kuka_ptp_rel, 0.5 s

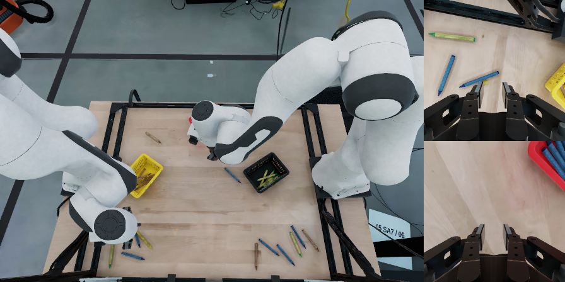R joints -8 18 -5 -137 -3 145 -31, 91 -18 79, 2 -17 -98, 92 -37 9, 27. L joints -44 -9 -4 -172 -11 151 87, -209 301 92, 9 17 -98, 99 12 11, 28. Camera -312 4 1016, 44 1 -90, 1 -100 -1

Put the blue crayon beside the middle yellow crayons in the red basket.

R: PTP_REL {A1 5.44, A2 -1.93, A3 0.47, A4 -10.23, A5 3.82, A6 13.64, A7 15.75}
R: GRIP(27.1)
L: PTP_REL {A1 -3.13, A2 8.68, A3 -3.37, A4 3.68, A5 9.46, A6 11.49, A7 -1.99}
